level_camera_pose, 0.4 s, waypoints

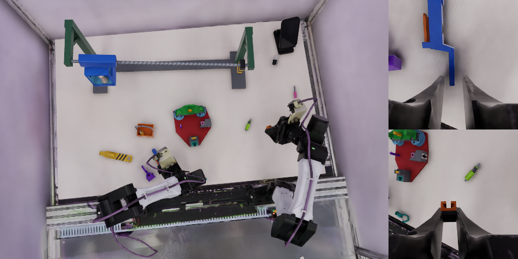R 290 1206 231, -54 62 57, 84 48 27, 18. L -86 1368 92, -33 79 52, 85 1 53, 23. Camera 1391, 1 98 19, 100 -1 0
R573801308446562557584548527018 L479842273467579552585501553023

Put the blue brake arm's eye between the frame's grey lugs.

R573802308446562557584548527000 L477842274465577553585502553022
